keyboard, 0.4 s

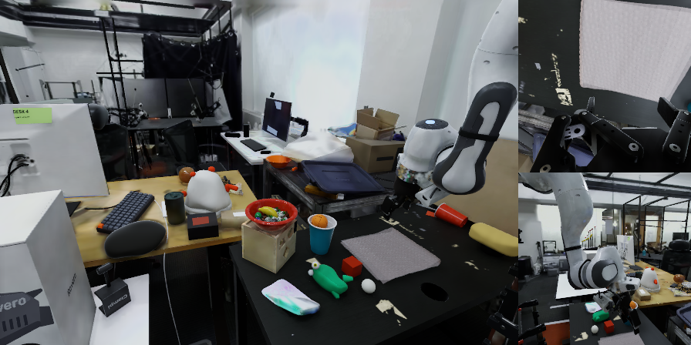R 473 430 761, 7 95 31, -89 20 -41, 88. Camera 597, 0 35 94, 100 0 0

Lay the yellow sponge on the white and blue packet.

> d134 f13 w23 k3 e3 l1
